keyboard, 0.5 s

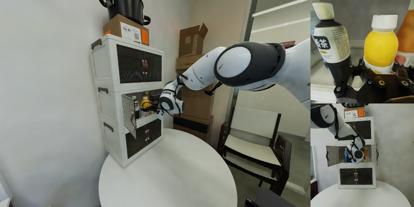R -93 253 793, -79 21 58, 59 3 80, 66. Camera 612, 0 25 97, 100 1 0

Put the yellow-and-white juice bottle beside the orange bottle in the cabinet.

> x40
